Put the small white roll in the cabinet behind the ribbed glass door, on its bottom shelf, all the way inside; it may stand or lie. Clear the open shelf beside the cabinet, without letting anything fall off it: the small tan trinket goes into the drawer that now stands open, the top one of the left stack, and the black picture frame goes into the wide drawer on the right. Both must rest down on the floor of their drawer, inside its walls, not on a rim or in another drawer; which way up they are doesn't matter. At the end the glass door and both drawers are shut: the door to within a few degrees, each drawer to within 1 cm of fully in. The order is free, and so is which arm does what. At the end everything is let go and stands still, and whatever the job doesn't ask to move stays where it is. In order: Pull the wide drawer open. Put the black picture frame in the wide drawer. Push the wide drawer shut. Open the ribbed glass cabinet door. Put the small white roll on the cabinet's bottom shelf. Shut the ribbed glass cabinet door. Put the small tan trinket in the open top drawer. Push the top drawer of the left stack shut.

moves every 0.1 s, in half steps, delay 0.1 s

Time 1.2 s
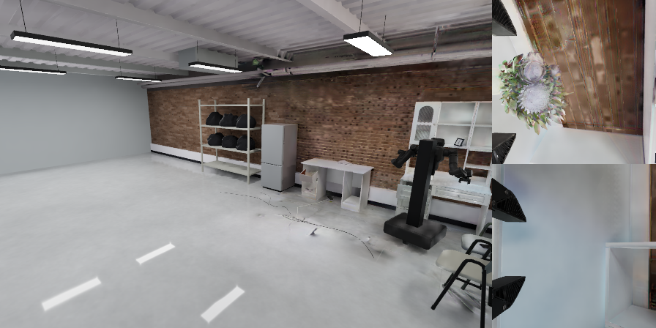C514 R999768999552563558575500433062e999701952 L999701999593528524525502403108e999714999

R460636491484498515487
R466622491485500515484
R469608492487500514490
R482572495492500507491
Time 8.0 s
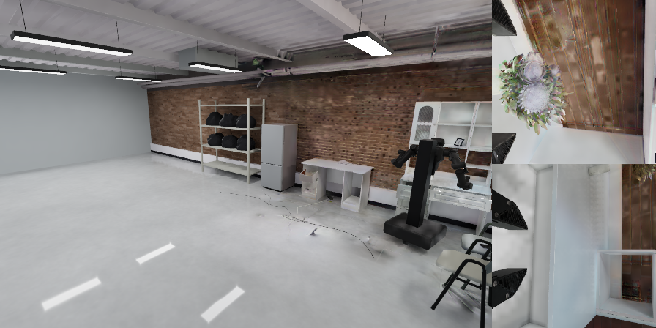C514 R999762999556533576580501440049e999678942 L999701999593528524525502403108e999714999

R567410593512488492500
R569410593512488490500
R567408593514486490500
R569408594514486490500
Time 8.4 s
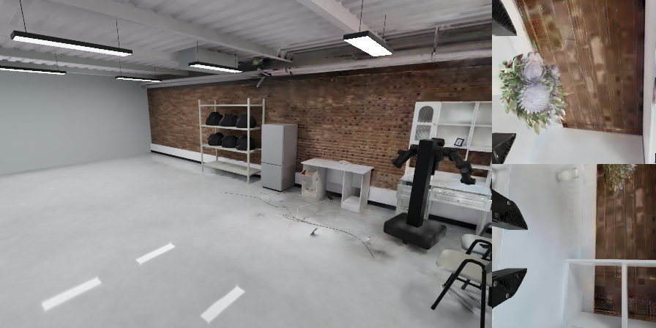C514 R999744999551524583585502447049e999677937 L999701999593528524525502403108e999714999

R570408596514486490500e554528493
R570406596514486490500e560536497
R572404596514486490500
R572404596513486488500
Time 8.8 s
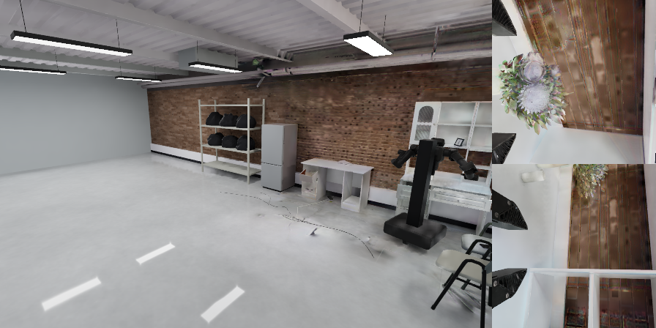C514 R999727999545513588589503455049e999682936 L999701999593528524525502403108e999714999

R567402595511488488500
R565402596510490491500
R559398597509492495500e596526516
R555396596506494498500e600518521
